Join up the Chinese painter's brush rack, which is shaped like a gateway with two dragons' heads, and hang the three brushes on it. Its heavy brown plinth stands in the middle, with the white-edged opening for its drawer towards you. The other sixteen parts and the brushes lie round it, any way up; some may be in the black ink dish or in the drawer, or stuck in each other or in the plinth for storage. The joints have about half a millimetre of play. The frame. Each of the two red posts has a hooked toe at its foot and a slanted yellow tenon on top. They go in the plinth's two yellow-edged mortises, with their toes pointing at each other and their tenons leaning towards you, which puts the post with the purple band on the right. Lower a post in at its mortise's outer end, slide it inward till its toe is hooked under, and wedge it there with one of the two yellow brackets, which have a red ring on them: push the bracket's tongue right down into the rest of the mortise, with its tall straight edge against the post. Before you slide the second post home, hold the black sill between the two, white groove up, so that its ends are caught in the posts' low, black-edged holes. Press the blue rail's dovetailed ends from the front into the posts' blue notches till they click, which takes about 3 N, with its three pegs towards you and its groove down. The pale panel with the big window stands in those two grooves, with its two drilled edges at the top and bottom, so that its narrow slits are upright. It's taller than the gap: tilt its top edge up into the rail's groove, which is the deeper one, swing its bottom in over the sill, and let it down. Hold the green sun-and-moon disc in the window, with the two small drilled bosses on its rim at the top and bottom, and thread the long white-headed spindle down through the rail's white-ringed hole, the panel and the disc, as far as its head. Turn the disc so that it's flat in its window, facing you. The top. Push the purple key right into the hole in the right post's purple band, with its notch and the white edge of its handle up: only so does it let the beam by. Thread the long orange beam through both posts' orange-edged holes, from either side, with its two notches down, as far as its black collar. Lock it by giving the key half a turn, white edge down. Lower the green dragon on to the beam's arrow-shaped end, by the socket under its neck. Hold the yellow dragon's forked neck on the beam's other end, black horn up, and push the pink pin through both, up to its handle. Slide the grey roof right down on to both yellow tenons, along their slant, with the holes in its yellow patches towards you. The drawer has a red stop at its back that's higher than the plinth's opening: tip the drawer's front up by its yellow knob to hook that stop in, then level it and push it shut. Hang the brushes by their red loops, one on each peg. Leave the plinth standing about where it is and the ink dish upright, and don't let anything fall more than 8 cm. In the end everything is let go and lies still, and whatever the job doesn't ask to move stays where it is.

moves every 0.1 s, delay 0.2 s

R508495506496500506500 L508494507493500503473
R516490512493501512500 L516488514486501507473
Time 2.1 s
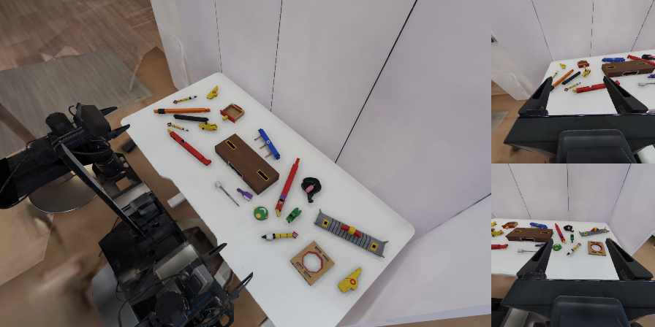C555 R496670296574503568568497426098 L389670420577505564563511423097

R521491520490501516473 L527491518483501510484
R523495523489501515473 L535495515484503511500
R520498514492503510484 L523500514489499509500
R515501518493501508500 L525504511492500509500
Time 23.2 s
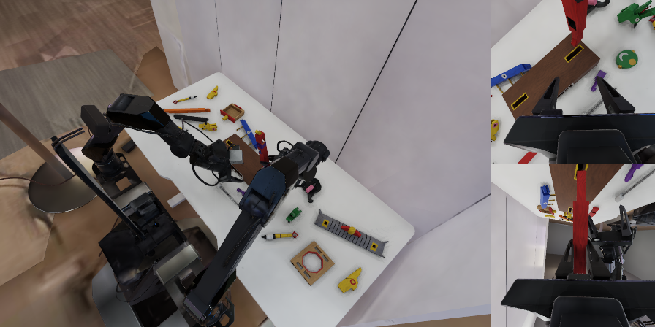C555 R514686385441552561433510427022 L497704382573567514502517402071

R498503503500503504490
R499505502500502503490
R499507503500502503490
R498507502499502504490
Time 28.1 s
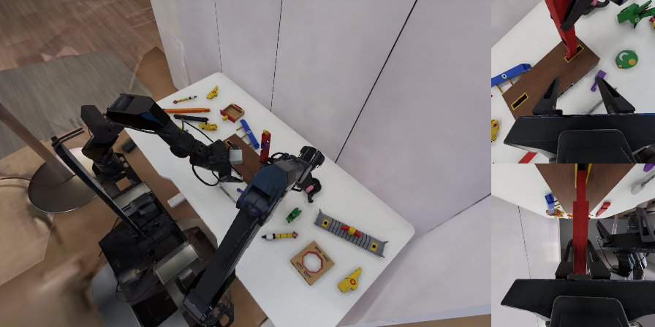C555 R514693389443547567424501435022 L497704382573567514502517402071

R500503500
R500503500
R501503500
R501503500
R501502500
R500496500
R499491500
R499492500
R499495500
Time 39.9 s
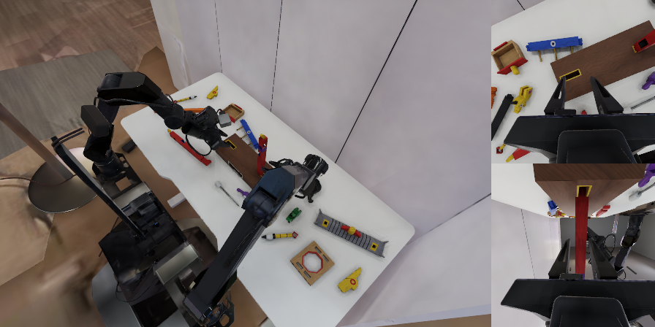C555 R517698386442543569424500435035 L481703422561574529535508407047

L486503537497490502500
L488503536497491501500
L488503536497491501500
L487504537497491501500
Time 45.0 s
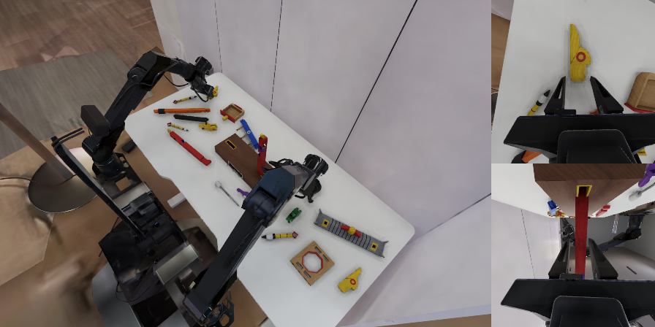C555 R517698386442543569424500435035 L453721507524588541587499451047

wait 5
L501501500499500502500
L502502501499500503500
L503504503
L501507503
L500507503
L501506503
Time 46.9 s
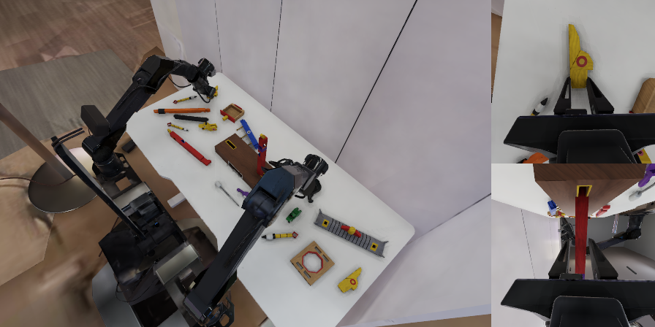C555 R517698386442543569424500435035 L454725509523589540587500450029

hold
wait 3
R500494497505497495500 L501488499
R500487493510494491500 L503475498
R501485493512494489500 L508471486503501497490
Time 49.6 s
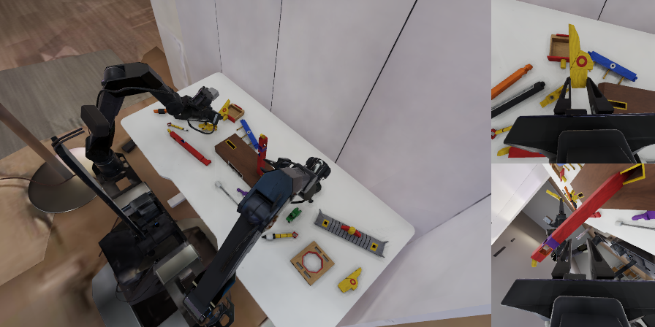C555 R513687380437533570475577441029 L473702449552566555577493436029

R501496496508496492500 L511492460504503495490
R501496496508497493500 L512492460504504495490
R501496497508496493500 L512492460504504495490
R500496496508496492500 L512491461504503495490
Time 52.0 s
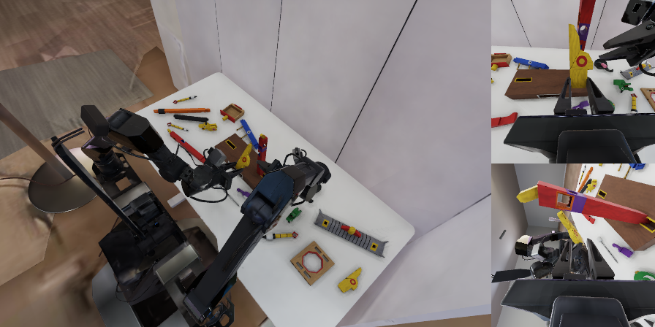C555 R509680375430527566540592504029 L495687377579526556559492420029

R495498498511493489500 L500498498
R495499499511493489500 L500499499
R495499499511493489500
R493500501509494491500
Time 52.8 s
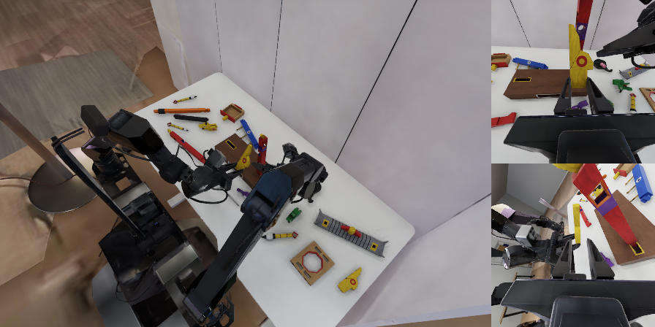C555 R506678374427527563559571538029 L495687376579525556559492420029

hold
hold
hold
hold
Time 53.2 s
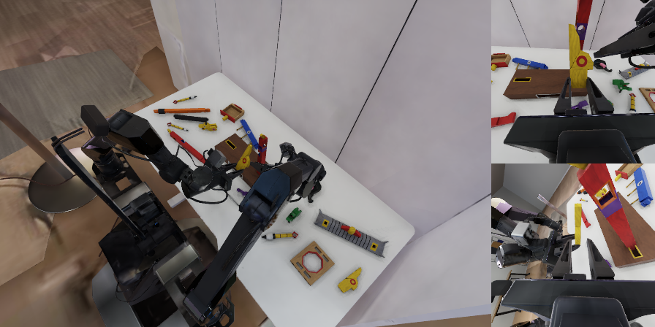C555 R505679375427528562560569540029 L495687376579525556559491420029

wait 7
R494502505
R490503508500500499500
R487502508
R489501506
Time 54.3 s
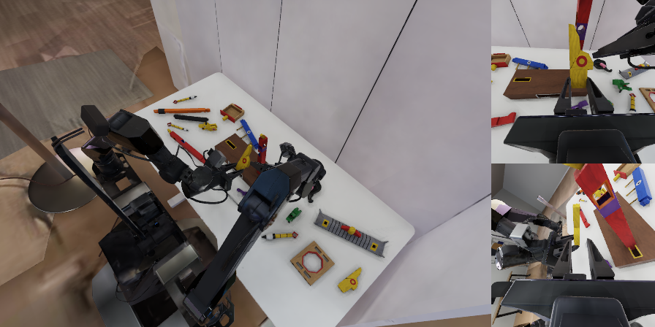C555 R504679376428528563561569539029 L495687376579525556559491420029

R491502505
R492502505
R493502505
R493502505
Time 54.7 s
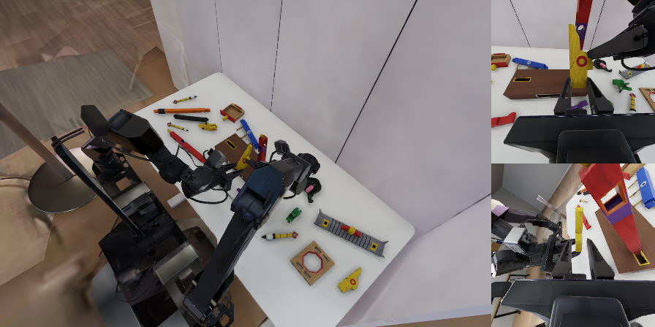C555 R501680378427528563561569539029 L495687376579525556559491420029

R493503505
R494502503
R496501502500499499471
R498500501500499499471
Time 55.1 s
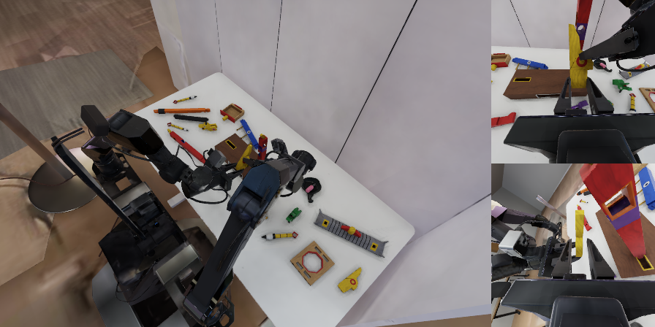C555 R499680380427528563561569540029 L495687376579525556559491420029

R499500501500500500485
R499501500500500500489
R499500500500500500489
R499500500500499500489
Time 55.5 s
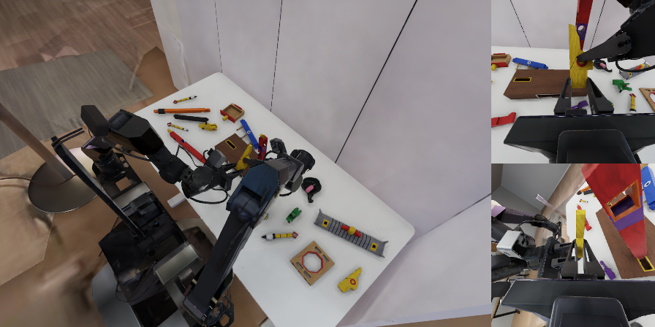C555 R498681380427529563561568540012 L495687376579525556560492420029

hold
hold
hold
hold
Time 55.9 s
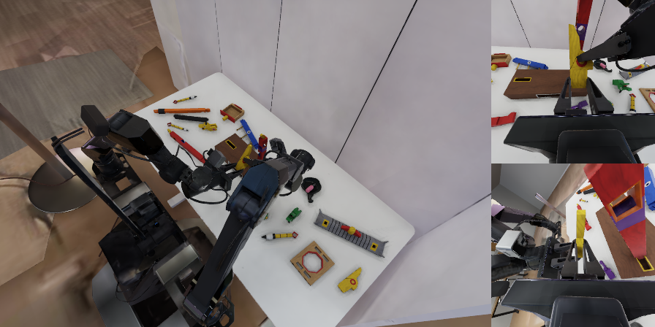C555 R498680380427529562562568540012 L495687376579525556560491420029

L500500501500500500514
L500500500500500500513
L500500500500500500511
hold
hold
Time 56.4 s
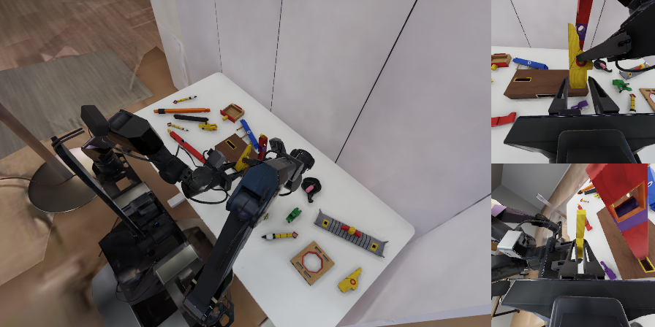C555 R498680380427528562561568541012 L495687376579525556560491420040

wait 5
L493498496
L487496492
L485495490
L490495493
L493497495
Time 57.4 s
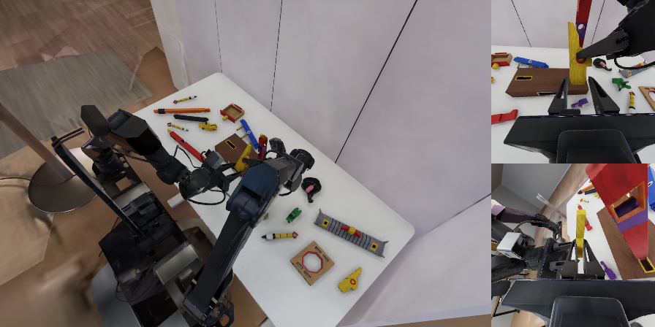C555 R498680380427528562561568541012 L492686374579525556559492420040

L493499496
L492498495
L492497495
L492497495
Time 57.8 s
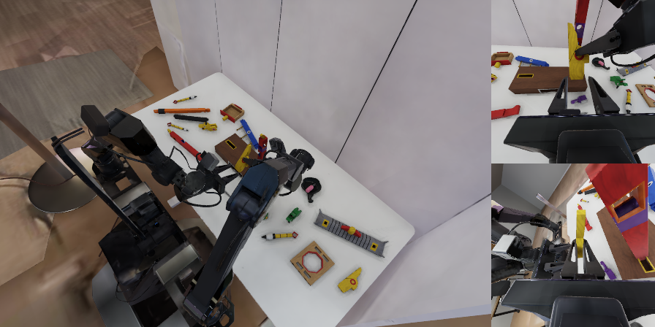C555 R498680380427528562561568541012 L490685372579525556559492420040

L492497495
L494498496
L496499498
L498499500
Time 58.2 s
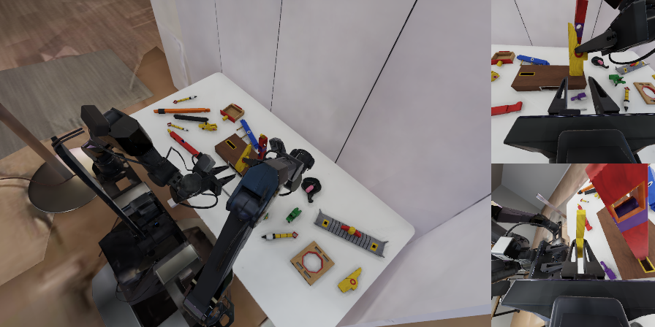C555 R498680380427528562561568541012 L487684370579525556559492420040

hold
hold
hold
hold
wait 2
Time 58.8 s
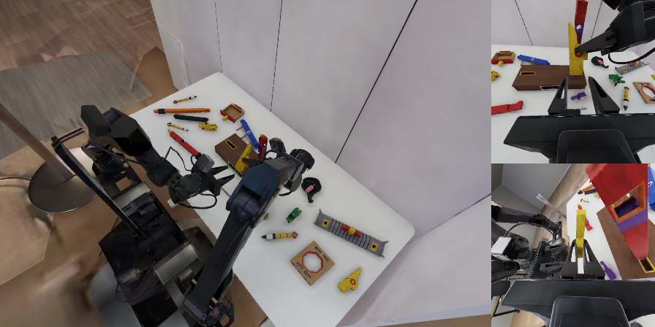C555 R498680380427528562561568541012 L487684370579525556559492420040

R505498503506500497490
R509495505512500494490
R510496506515501492490 L502496501497503503500
R510498505515501492490 L505492502495506506500
R508497503515501491490 L509493506492508509500
R508497502516501491490 L513497511490509510500
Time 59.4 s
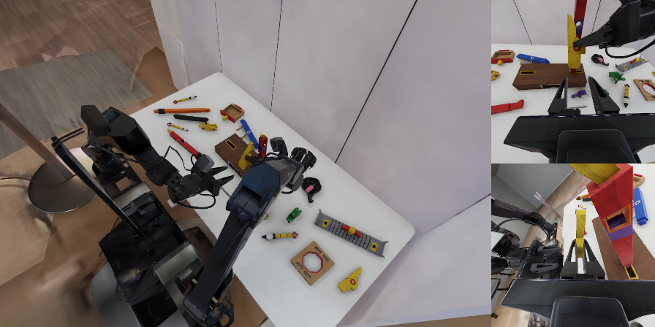C555 R501680383429524567567553552012 L487685370580531552556493417040

R507496499516501491490 L514505514491509512530
R507496498515501491490 L516508514492509512530
R506495496515502490490 L518512514492509512518
R506494495515502490490 L519515515492510512500
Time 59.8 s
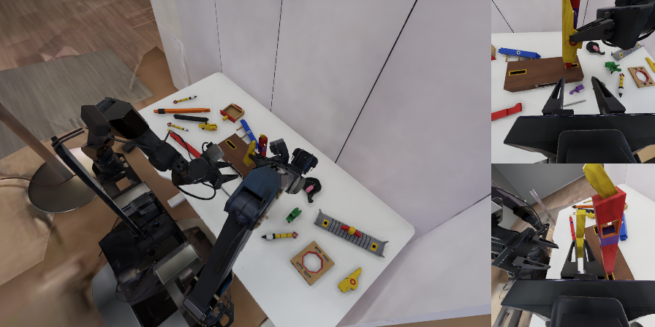C555 R504679384433518572573531561012 L491687373579550535545490411067

R506493492515501490490 L523521516492509512500
R507494492514501490490 L527525517493507511500
R505496494509501494490 L521519513496504507500
R506497492510502493490 L510509508499501503500
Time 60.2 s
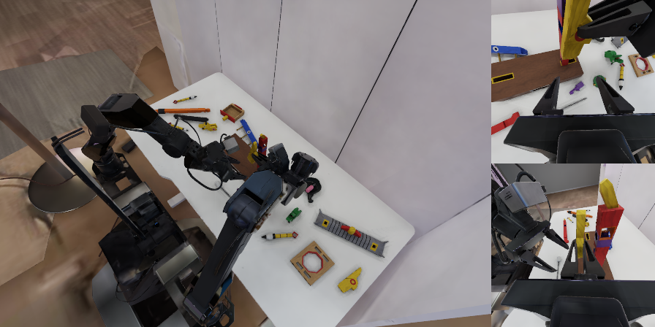C555 R506676383436511576577507564012 L499693377573566518535486407069

R509496489513502490490 L503502502
R515499484513502488490 L502498499
R518501482512503487490 L502499499
R521508483505503490490 L502499499
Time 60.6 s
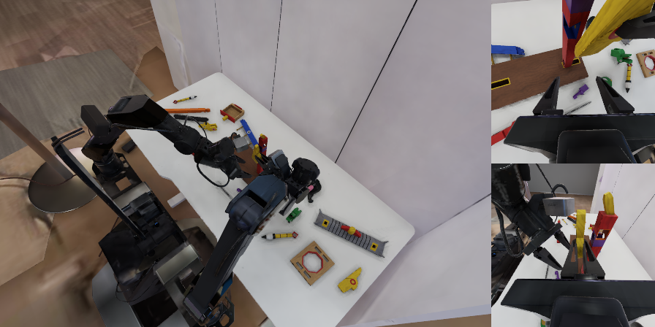C555 R510675379438507578577486562012 L501696380571568517536486408069

R522514486500502492490 L502499499
R521520495492501498490
R519526502487500500490
R512535511483499504490
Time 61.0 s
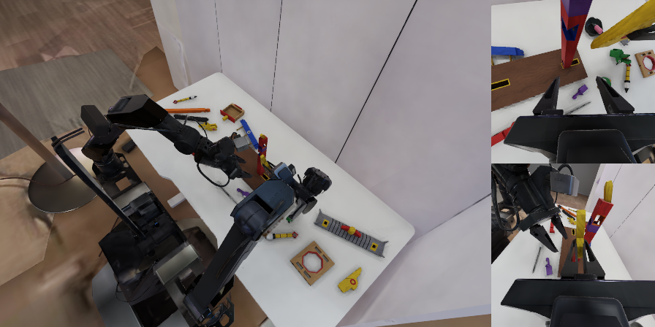C555 R516679374441511580576474560012 L502695380572568517535486407069

R506536516482499506490
R502529515487499505490
R496521513493499503490
R495516511496499502490
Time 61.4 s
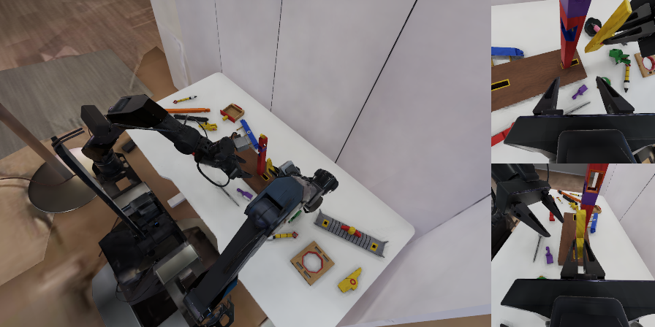C555 R520693378440525576577491563012 L502695380572568517535486407069

R495514510497499501490
R496512508497499501490
R497510507
R497507505499500501490
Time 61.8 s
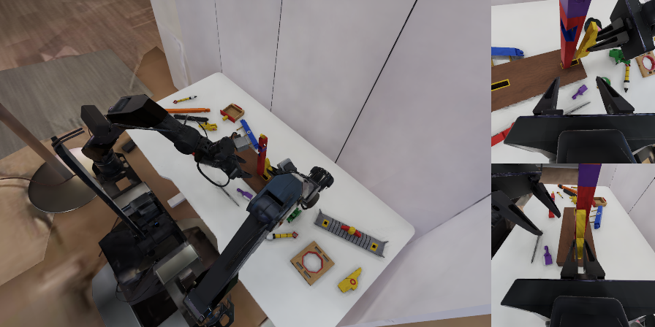C555 R519697382439527574576496564012 L502695380572568517535486407069

R497507505
R497507504498499501490
R496509504
R497507504
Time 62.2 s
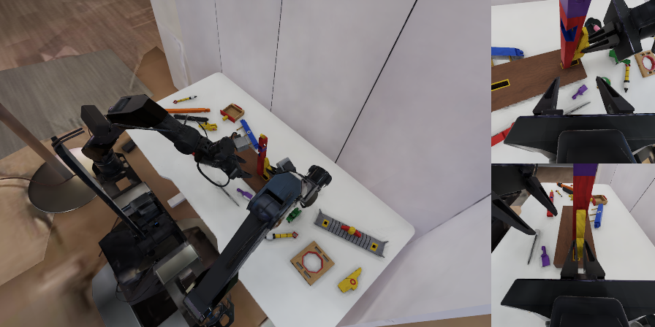C555 R518700384438527574576497565012 L502695380572568516535486407069

R498503503
R499501501
hold
hold
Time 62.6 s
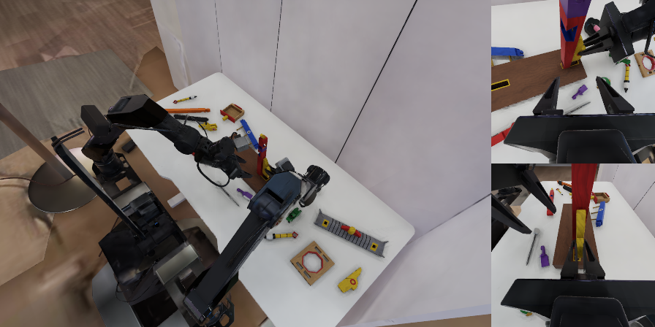C555 R518701385438528573576498565012 L502695380572568516535486407069

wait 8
R498503500499500501490
R497505500499500503490
R496506500500500503490
R498505499
R498502499
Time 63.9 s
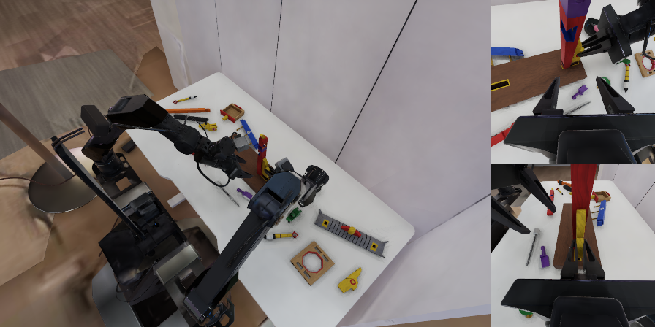C555 R517703385438527573576500565012 L502695380572568516535486407069

hold
hold
hold
hold
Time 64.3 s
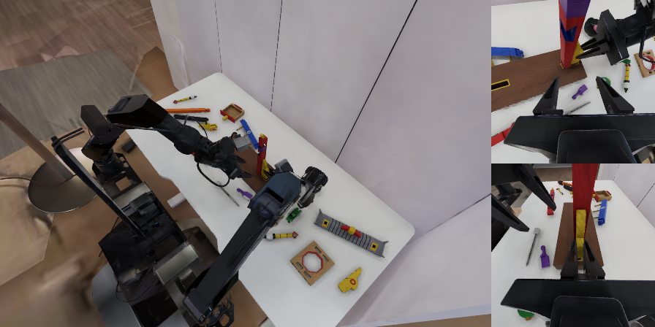C555 R517704385438527573576500565012 L502695380572568516535486407069

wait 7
R502499500
R503498500
R503498500
R503499500
R503500500
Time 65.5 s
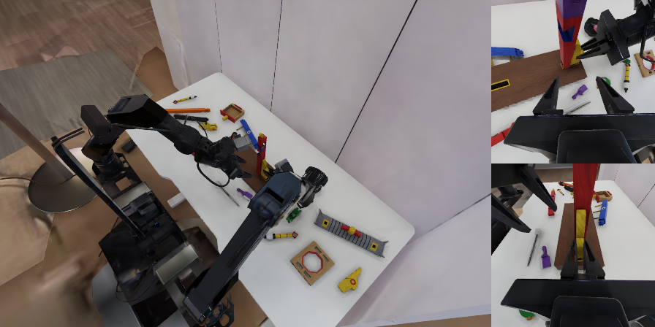C555 R517703385437527573576501565012 L502695380572568516535486407069

R502500500
R502500500
hold
hold
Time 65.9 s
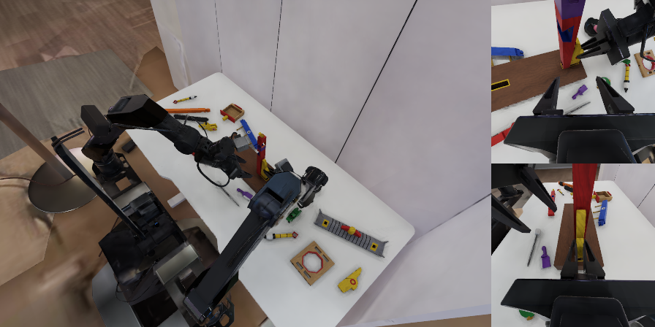C555 R517703385437527573576501565012 L502695380572568516535486407069

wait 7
R501500500
R503500500
R502500500
hold
hold
hold
hold
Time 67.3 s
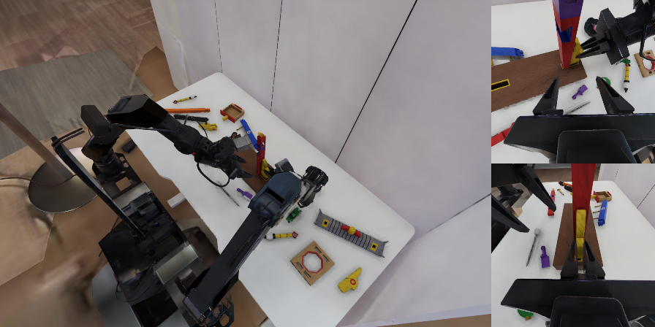C555 R517703385437527573576501565012 L502695380572568516535486407069

hold
hold
hold
hold
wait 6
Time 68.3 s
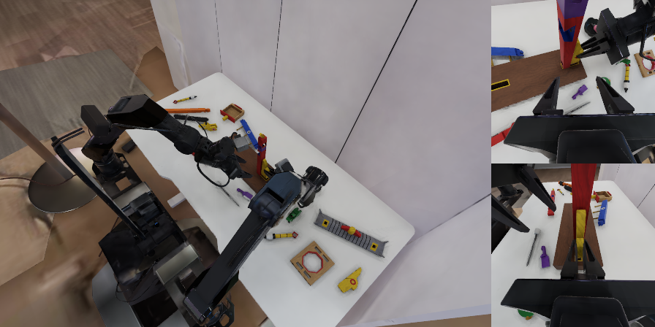C555 R517703385437527573576501565012 L502695380572568516535486407069

R501501500
R500502500
R500504499
R499507499
R499508499
R499508499
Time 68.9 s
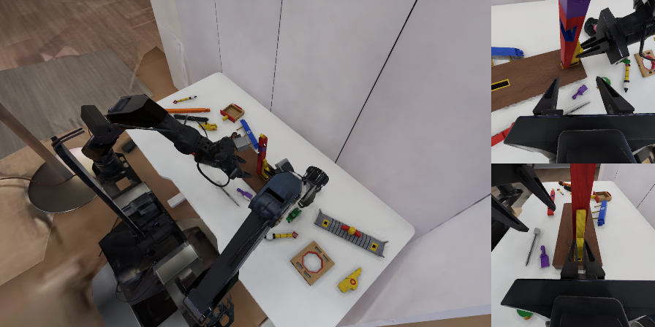C555 R517704385437527573576500565012 L502695380572568516535486407069

R499506499
R499503500
R499502500
hold
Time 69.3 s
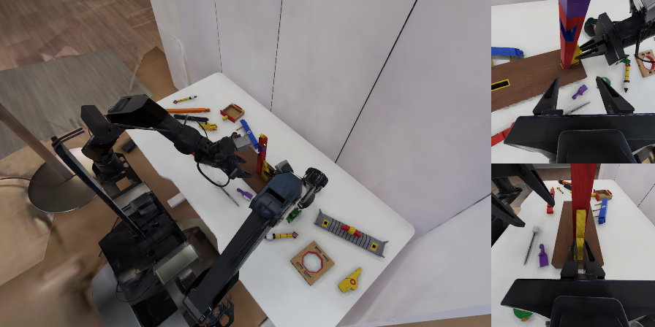C555 R517706385437527573576500565012 L502695380572568516535486407069

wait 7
R500503500498500499490
R499505500
R499509500
R499512500
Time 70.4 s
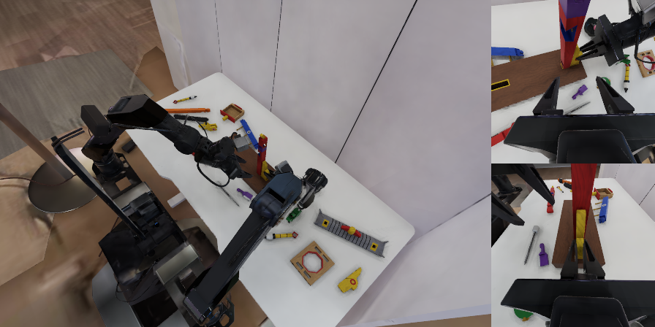C555 R517706385437527573576501565012 L502695380572568516535486407069

R500510499
R500509499
R500508500
R499510500
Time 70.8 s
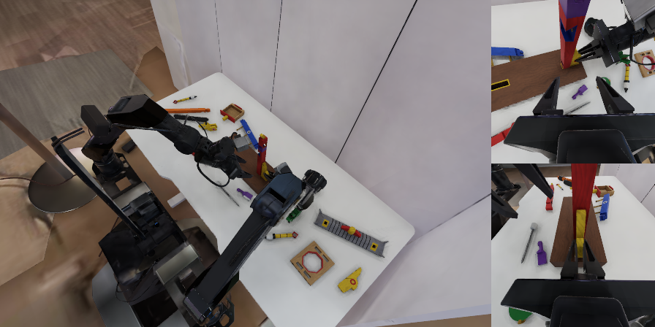C555 R517709385437528573576501565012 L502695380572568516535486407069

R499510499
R500509499
R500509499
R500508500
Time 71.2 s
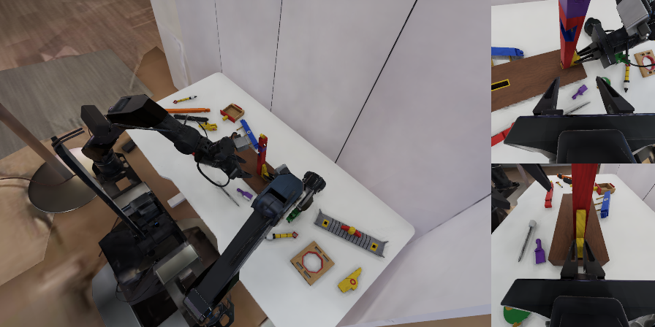C555 R517712385437527573576500565012 L502695380572568516535486407069

R500507499
R500507499
R500507499
R499508499
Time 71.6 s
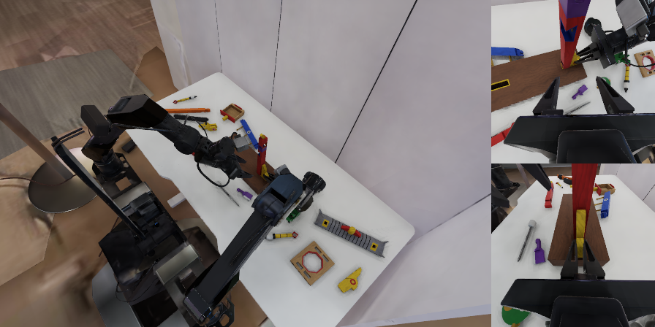C555 R517712385437527573576500565012 L502695380572568516535486407069

R500508499
R500507499
R500507499
R500507499
R500507499
R500507499
R500507499
R500507499
R500507499
R500507499
R500507499
R500507499
R500507499
R500507499
R500504500
R500500500499500500490
R500500500499500500515
R501501500500500500515
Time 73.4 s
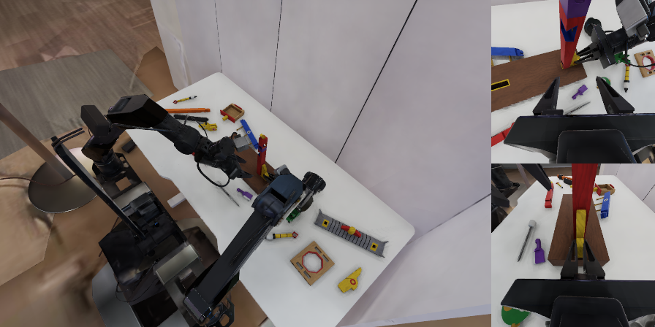C555 R517712385437527573576500565012 L502695380572568516535486407069

R500500500500500500513
R500493501
R501491501
R501491501
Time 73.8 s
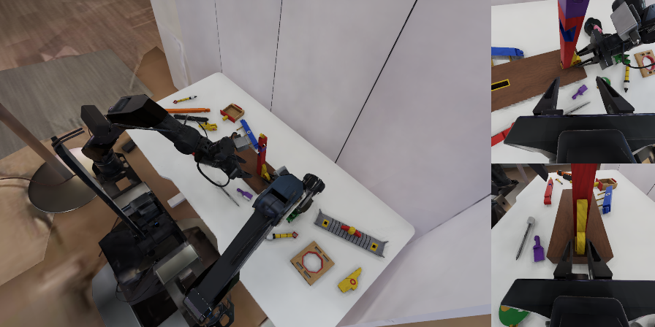C555 R517715384437528572576502565026 L502695380572568516535486407069

R500493501
R500494501
R500496501
hold
